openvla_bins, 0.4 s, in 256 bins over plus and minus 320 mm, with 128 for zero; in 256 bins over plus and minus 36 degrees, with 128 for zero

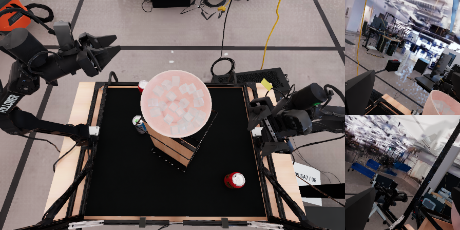R 232 70 468, -71 52 -47, -50 -84 -18, 79. L -156 -193 465, 90 -43 7, 35 62 -70, 79. Camera 924, -1 -41 -91

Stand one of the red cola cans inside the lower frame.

148 158 165 121 193 81 254 128 128 128 128 128 128 255
